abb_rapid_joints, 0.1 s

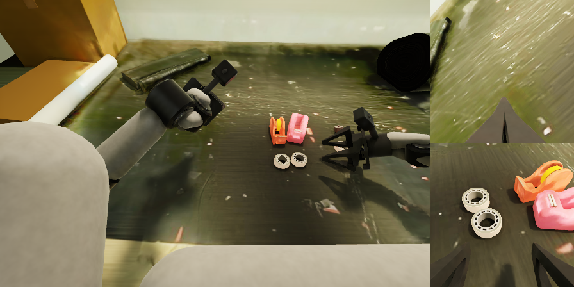R joints -8 91 -27 -112 51 -17 -49, 456 -245 49, 31 83 -47, 94 -34 1, 61. L joints -17 38 -28 -142 13 70 1, 552 75 144, 80 -25 -54, -54 -69 -48, 0. Torso joints 558. Base. Camera 62 59 481, 70 0 -72, 0 -100 -1
T_ROB_R: MoveAbsJ [-8.3,90.7,-27.0,-111.7,50.5,-17.0,-49.1], vmax, fine, tool0;
T_ROB_R: g_MoveTo 60.6;
T_ROB_L: MoveAbsJ [-17.2,38.3,-27.6,-142.2,13.1,69.8,0.6], vmax, fine, tool0;
T_ROB_L: g_MoveTo 0.0;
Set_torso [557.6];
Set_base [0.0,0.0,0.0];

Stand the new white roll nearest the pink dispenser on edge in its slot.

T_ROB_R: MoveAbsJ [-8.3,91.1,-27.5,-113.4,49.9,-16.2,-47.7], vmax, fine, tool0;
T_ROB_R: g_MoveTo 61.6;
